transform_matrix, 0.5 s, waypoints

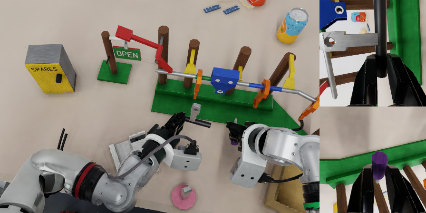R 334 -172 87, 40 27 -88, -4 96 28, 14. L 340 -48 105, 89 -36 -28, -28 7 -96, 12. Camera 75 -59 662, 45 10 -89, 22 -97 0
right matrix: -0.917 -0.039 0.398 0.334 0.077 0.959 0.271 -0.172 -0.392 0.279 -0.876 0.087; gripper: 0.014
left matrix: -0.361 -0.277 0.890 0.340 -0.932 0.068 -0.357 -0.048 0.038 -0.959 -0.282 0.105; gripper: 0.012

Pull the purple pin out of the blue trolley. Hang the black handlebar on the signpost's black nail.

right matrix: -0.912 -0.020 0.410 0.327 0.000 0.999 0.050 -0.189 -0.411 0.046 -0.911 0.045; gripper: 0.000
left matrix: -0.357 -0.285 0.890 0.359 -0.934 0.120 -0.336 0.031 -0.011 -0.951 -0.309 0.104; gripper: 0.000
